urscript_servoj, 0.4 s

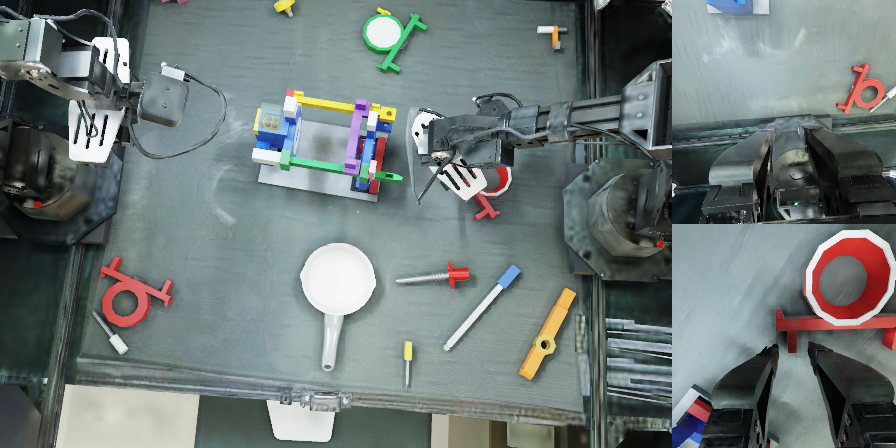R joints -8 11 31 -12 59 143, 72 -177 28, 15 -22 -96, -80 -60 1, 26. L joints 2 -34 25 0 91 5, 16 274 264, 1 -12 -99, -100 5 -2, 18. Camera -272 -11 1031, 23 1 -97, 7 -100 0
servoj([-0.1397, 0.1891, 0.5489, -0.2008, 1.0287, 2.4983]) # right
rq_move(151) # right
servoj([0.0397, -0.5892, 0.4330, 0.0069, 1.5901, 0.0809]) # left
rq_move(182) # left

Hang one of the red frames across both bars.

servoj([-0.1451, 0.2134, 0.5669, -0.2067, 0.9836, 2.5039]) # right
rq_move(150) # right
